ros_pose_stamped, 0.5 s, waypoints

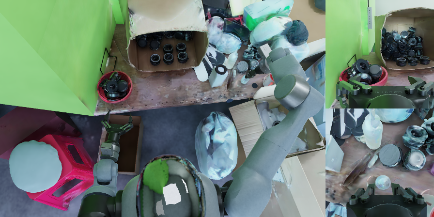R 602 -487 77, 22 8 -97, 35 -94 0, 35. L 421 198 156, 96 -17 -24, -18 -98 0, 103. Camera 33 9 1257, 33 -1 -94, -7 -100 -1
right_pose: {position: {x: 0.6021, y: -0.4871, z: 0.0771}, orientation: {x: -0.977, y: -0.179, z: -0.118, w: 0.021}}
right_gripper: {position: 0.0353}
left_pose: {position: {x: 0.4214, y: 0.1978, z: 0.1556}, orientation: {x: 0.784, y: -0.071, z: 0.614, w: 0.053}}
left_gripper: {position: 0.1032}

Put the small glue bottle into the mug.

right_pose: {position: {x: 0.6058, y: -0.4854, z: 0.1095}, orientation: {x: -0.976, y: -0.178, z: -0.121, w: 0.025}}
right_gripper: {position: 0.0000}
